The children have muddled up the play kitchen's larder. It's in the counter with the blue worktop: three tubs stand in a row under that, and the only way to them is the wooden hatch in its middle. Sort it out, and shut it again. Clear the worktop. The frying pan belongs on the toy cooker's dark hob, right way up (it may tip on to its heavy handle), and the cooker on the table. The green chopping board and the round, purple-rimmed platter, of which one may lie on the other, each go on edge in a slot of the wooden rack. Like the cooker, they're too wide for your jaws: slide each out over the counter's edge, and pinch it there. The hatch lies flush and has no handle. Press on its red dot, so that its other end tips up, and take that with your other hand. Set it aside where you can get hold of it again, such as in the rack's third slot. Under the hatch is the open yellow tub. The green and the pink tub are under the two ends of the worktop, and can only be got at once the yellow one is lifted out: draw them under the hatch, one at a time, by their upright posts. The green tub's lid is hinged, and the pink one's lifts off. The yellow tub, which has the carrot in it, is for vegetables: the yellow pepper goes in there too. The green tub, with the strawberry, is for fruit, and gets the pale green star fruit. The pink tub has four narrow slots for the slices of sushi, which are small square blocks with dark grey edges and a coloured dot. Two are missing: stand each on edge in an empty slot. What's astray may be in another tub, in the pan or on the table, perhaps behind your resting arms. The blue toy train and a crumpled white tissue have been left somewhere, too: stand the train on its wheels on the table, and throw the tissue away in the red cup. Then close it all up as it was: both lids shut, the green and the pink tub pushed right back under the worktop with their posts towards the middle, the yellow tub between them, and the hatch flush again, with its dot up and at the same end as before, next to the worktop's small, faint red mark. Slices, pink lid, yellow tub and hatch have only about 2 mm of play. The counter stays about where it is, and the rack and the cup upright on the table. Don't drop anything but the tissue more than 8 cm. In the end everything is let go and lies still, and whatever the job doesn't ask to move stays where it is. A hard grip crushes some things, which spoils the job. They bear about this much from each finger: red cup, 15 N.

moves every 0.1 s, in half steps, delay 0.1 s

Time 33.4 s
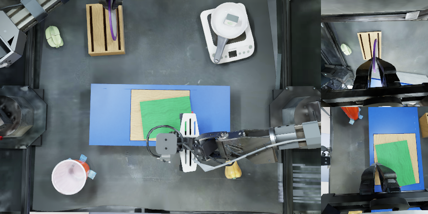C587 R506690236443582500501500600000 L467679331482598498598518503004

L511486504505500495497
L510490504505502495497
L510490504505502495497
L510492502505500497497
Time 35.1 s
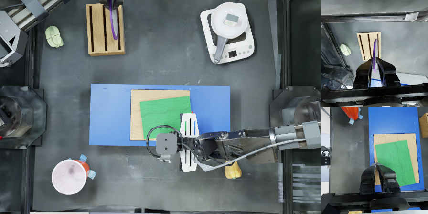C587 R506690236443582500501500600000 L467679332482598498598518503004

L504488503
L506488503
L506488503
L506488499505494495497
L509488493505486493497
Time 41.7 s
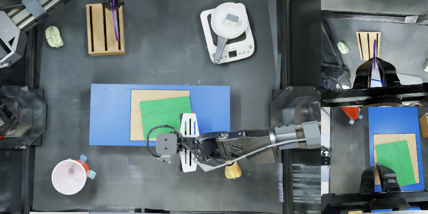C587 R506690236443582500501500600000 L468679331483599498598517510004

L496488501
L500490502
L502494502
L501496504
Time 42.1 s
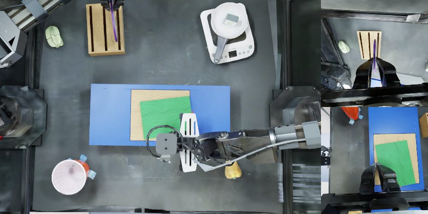C587 R506690236443582500501500600000 L468679331483598497598518510004

L502500502
L502500502
L499502504
L500504502
L500506502
L498508502
L498510502
L498512500
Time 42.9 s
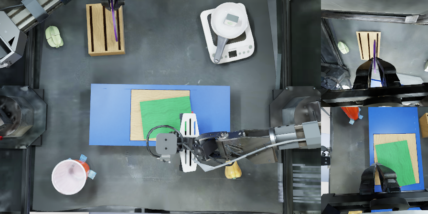C587 R506690236443582500501500600000 L468679331484599498598517510004

L498514500
L496516499
L500500500
L500500500500500500497
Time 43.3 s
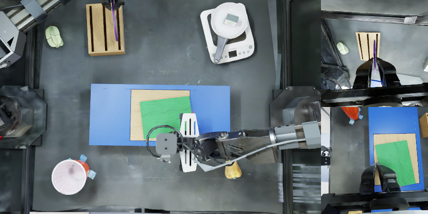C587 R506690236443582500501500600000 L468680332484599499598516510004

L500500500
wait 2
L494498501
L490496500500502498497
L490496500
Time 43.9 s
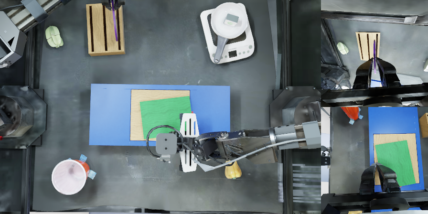C587 R506690236443582500501500600000 L468680332484599499598516510004

L490496500
L494498501
L492500501
L492502501
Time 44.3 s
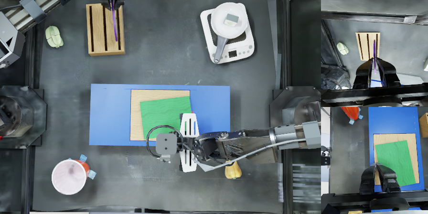C587 R506690236443582500501500600000 L468679332485599499598515509004

L492506501
L492508501
L492510501
L494512501
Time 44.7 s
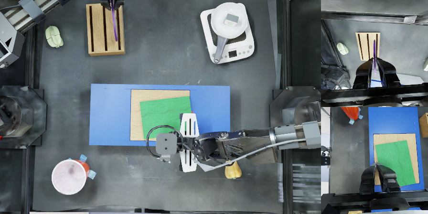C587 R506690236443582500501500600000 L468679332485599500598515509004

L494514501
L500500500
L500500500500500500497
hold
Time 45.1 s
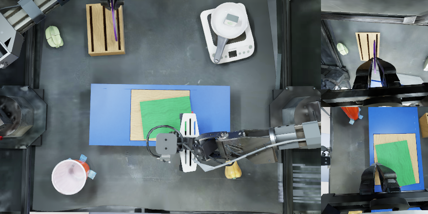C587 R506690236443582500501500600000 L468680332486599500599514509004

hold
L494498501
L489494502498500502497
L487492504
L489492504
L493492507
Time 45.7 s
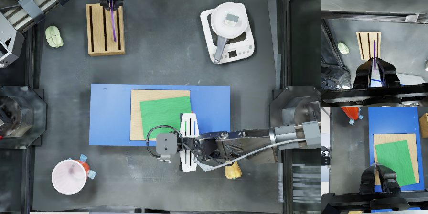C587 R506690236443582500501500600000 L467680331484599498598516509004

L497494508
L499496508
L497498508
L497500508
L497504506
L497506506
L497508504
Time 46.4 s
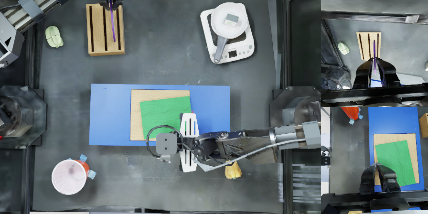C587 R506690236443582500501500600000 L467680332485599498598516509004

L496510501
L495512503
L495512503
L493516503
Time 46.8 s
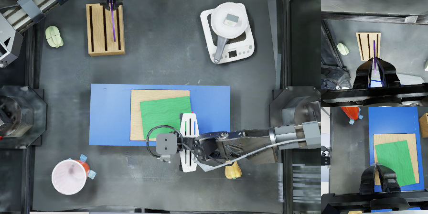C587 R506690236443582500501500600000 L467680332485599499599515509004

L493518503
L500500500
L500500500500500500497
hold
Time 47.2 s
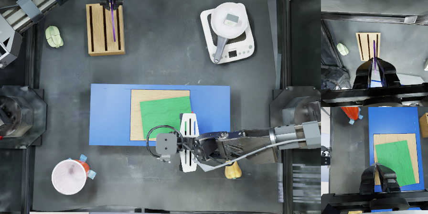C587 R506690236443582500501500600000 L467680332486599500599514509004

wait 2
L497502504500500502497
L494502509497500504497
L492500513499500506497
L491498515499500508497
L489496514
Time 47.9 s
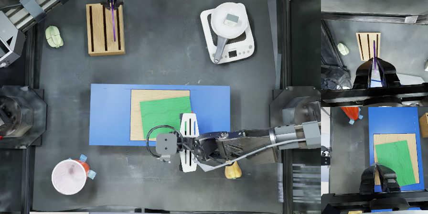C587 R506690236443582500501500600000 L468680332484599498598516508004

L489496514
L492500513
L492500513
L492502511
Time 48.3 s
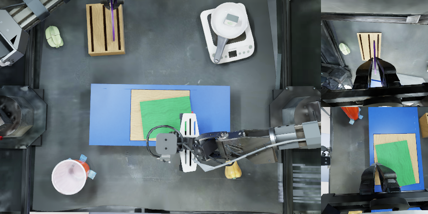C587 R506690236443582500501500600000 L467680332482598497598518508004

L492506513
L492508511
L492510511
L492512511
L490514510
L490516510
L490518510
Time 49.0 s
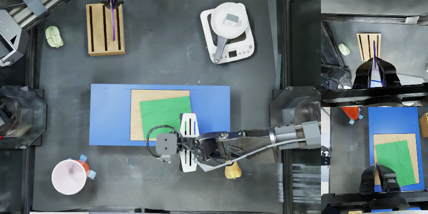C587 R506690236443582500501500600000 L468680333483598499598517508005

L500500500500500500497
L500500500
L500502500
hold
L496498501
L491496505500502502497
L487492506499504504497
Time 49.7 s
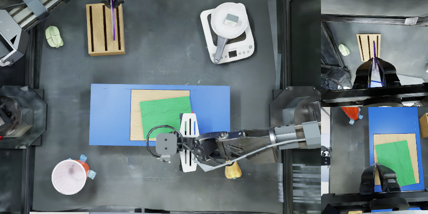C587 R506690236443582500501500600000 L468680333483598499598517508004

L485492507
L488492510
L492492511
L494494509
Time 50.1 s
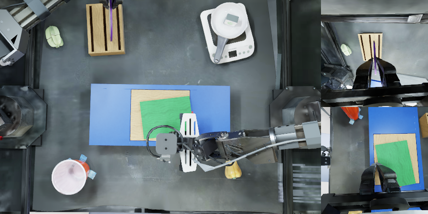C587 R506690236443582500501500600000 L466680333480598498598520506004

L496496510
L496498510
L496500510
L494502509
L494506509
L497508508
L495510507
L493512507
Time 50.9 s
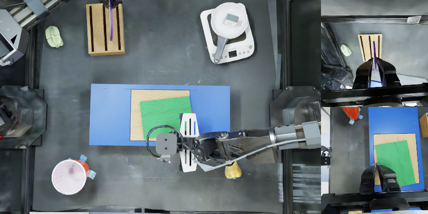C587 R506690236443582500501500600000 L466681333481598499598519506004

L495512505
L493514505
L493518505
L493522503
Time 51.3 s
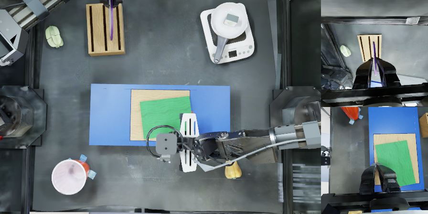C587 R506690236443582500501500600000 L467681334482598499598518506004

L491528503
L500500500500500500497
L500500500
L500504500
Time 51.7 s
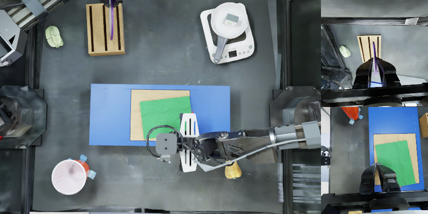C587 R506690236443582500501500600000 L467681334482598500598517506004

hold
L498504500
L498492498500500498497
L501480496
L501480492500500488497
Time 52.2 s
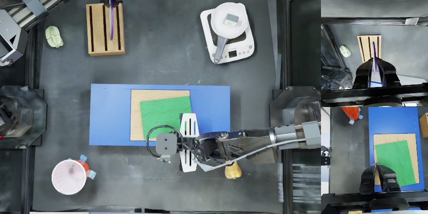C587 R506690236443582500501500600000 L467681334482598500598518506004

L504480490500500476497
L503480492503498468497
L501480492504498466497
L499482496504498476497
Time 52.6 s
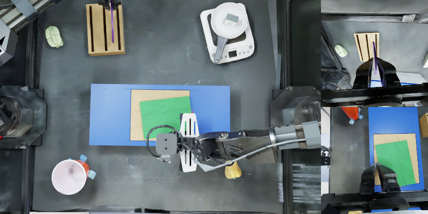C587 R506690236443582500501500600000 L467680332493600498600507506004

L498482500502498486497
L500482502503500494497
L498482502
L497482504
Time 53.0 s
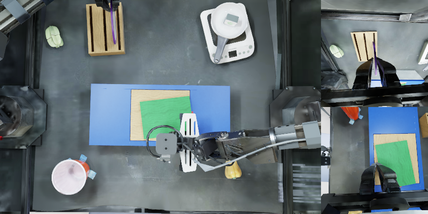C587 R506690236443582500501500600000 L468680331499600498600501506004

L499482504505500495497
L499482504505500495497
L497482504
L497480504
L497482504
L497482504
L497482504
L497482504
L497482504
L499482504
L499482504
L497482504
L499482504
L499482504
L497482504
L499482504
L499480506
L499482504
L497482504
L499482504
L499474504
L497466504
L501464508
L506460511505500495497
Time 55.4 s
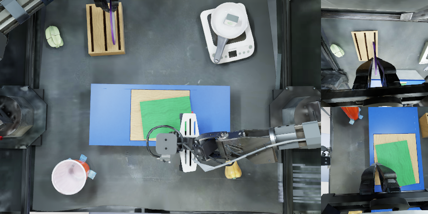C587 R506690236443582500501500600000 L467680331498600497600502506004

L509464518505500495497
L511474518505500495497
L509484516505500495497
L506486511
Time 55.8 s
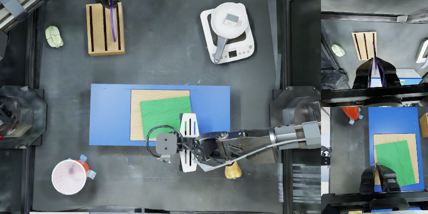C587 R506690236443582500501500600000 L468677332499600498600501506004

L502488511
L503488509
L503488509
L503488509
L503488509
L503488509
L501488508
L501488508
L501488508
L501488508
L501488508
L501488508
L501490506
L501492504
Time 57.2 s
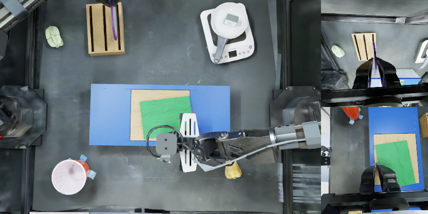C587 R506690236443582500501500600000 L468676333500600499600500506004

L502492500
L500494500
L500494500
L502494500
L502494500
L500494500
L500494500
L500494498
L500494500
L500498500
L500506498
L500512500
L496516497
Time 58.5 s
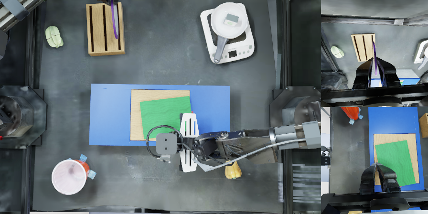C587 R506690236443582500501500600000 L469676334502600500600498506004

L497520495
L495520495
L495520495
L495520495
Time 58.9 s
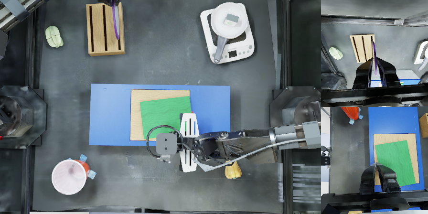C587 R506690236443582500501500600000 L469678334502600501600498506004

L495520495
L495520495
L495520495
L495522495
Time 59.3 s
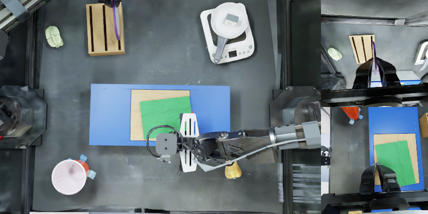C587 R506690236443582500501500600000 L469680334502600501600498506004

L495524493
L495526495
L500500500500500500497
L500500500
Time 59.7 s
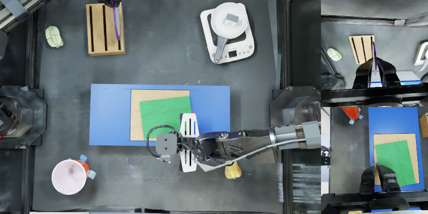C587 R506690236443582500501500600000 L469680334503600502600497507004

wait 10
L497502504500498500497
L493502507
L490502508500496500497
L490500510
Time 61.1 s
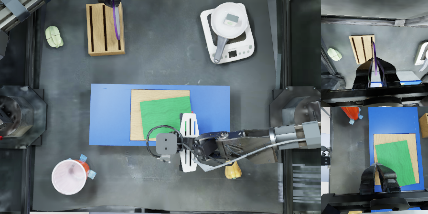C587 R506690236443582500501500600000 L469680334503600501600497507004

L493500507
hold
hold
hold
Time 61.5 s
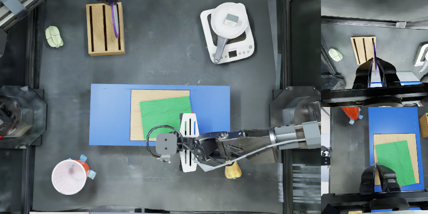C587 R506690236443582500501500600000 L468680336503600501600497508004

L500504500
L500506500
L498508500
L498512498
L496514497497498504497
L497516495
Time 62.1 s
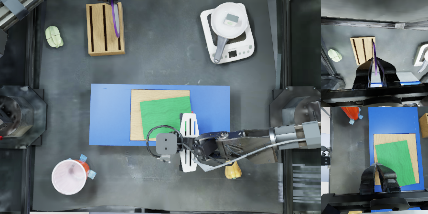C587 R506690236443582500501500600000 L468680336503600502600496508004

L496518497
L496514497
L496514497497500504497
L497516495
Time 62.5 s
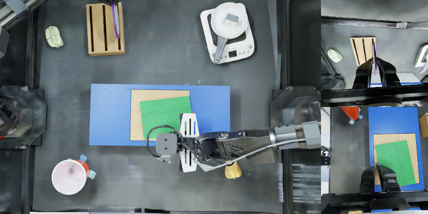C587 R506690236443582500501500600000 L468682336502600501600498508004

L496514497
L496512497
L496514497
L496520497
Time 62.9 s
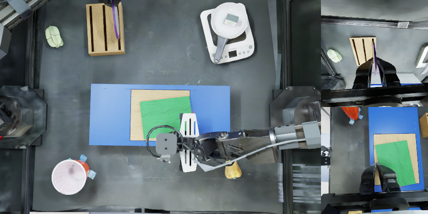C587 R506690236443582500501500600000 L468684336502600500600498508004

L495522495
L496522497
L497522495
L495520495
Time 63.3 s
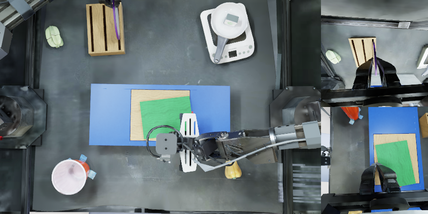C587 R506690236443582500501500600000 L468686336502600501600498508004

L495520495
L497522495
L500500500500500500497
L500500500
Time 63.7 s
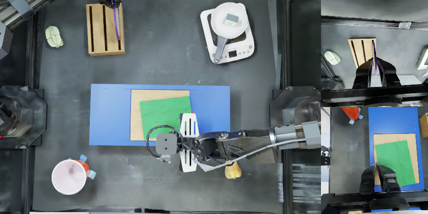C587 R506690236443582500501500600000 L468687337502600501600498508004

hold
hold
hold
hold
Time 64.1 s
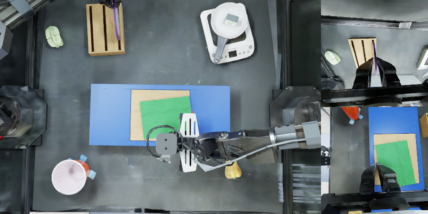C587 R506690236443582500501500600000 L468687337502600501600498508004

R501504504 L500500500500500500537
R499502506 L500500498500500500537
R501502520 L500500500500500500526
R502504537 L500500500500500500507
R503504555
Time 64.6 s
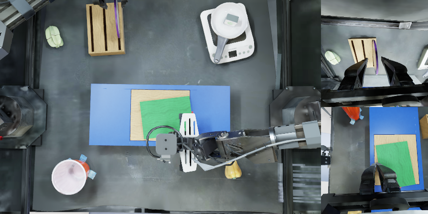C587 R506690237442582499499500600000 L468687337502600501600498508040

R504504562
R505504564498506500500
R507506564498506498500
R507506564498506498500
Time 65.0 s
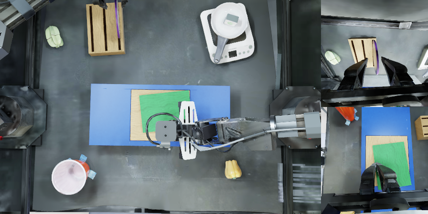C587 R506690245442581499498500600000 L468687336502600501600498508040

R508506562
R507506554 L500464500
R508506550 L500426500
R507506532 L512408488495510491500
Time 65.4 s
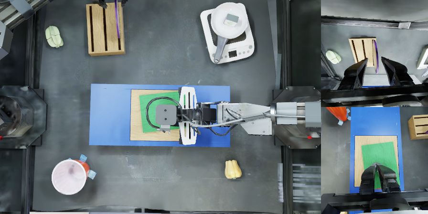C587 R506690254442581500499500600000 L468684336501600500600499508040

R507504519 L523404474489518480500
R507506507 L536416456480532464500
R507506507 L546428443474542453500
R507506507 L550448436468546450500
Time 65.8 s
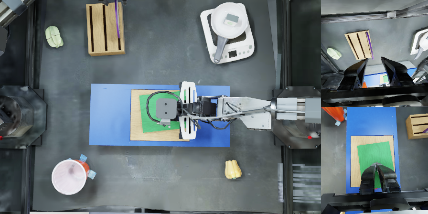C587 R506690256442581500500500600000 L473672331513599489599487493040

R507508507 L554458432466548448500
R505504505 L557470429466550448500
R505504507 L557484429464550447500
R507506505 L555498426462550449500
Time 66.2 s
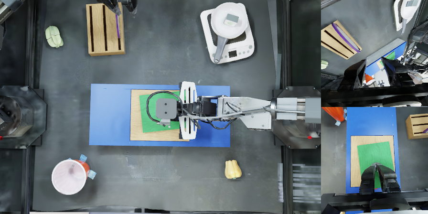C587 R506690256442581500500500600000 L482666320534587463583454469040

R507506507 L553506426460550450500
R505504507 L553514428460550450500
R507506507 L555516426460552450500
R505504507 L558524423462554449500
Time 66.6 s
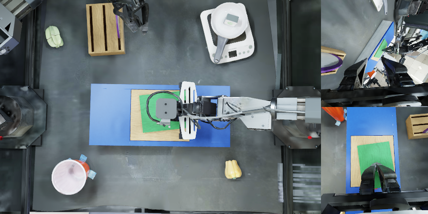C587 R506690256442581500500500600000 L490669309540564434553425461040

R505506505 L559532417462554449500
R505504507 L554546424465550453500
R505504507 L546554433469544458500
R507506505 L530564456478526472500
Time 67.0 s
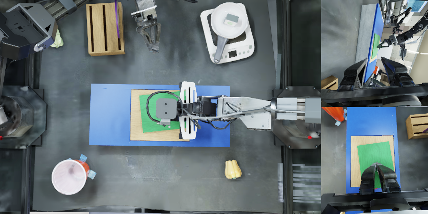C587 R506690256442581500500500600000 L499678298531537412518407467040

R507506507 L517570474488512486500
R507506507 L508540487495504493500
R505506505 L507512495
R505504507 L505492495
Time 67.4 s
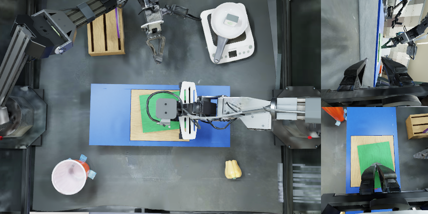C587 R506690256442581500500500600000 L502690294525529408509404472040

R507506507 L505488495
R507506505 L505488497
R505504505 L505488495
R507506507 L505490495
R505504507 L505490495
R507508505 L503490494
R505504505 L503488494
R505504505 L505488495
R505506507 L505488495
R507506505 L505488495
R507506505 L505488493
R505504507 L505488493
R505504507 L505488493
R507506505 L503490494
R505504507 L503488494
R505504507 L505490495
R505504507 L505488495
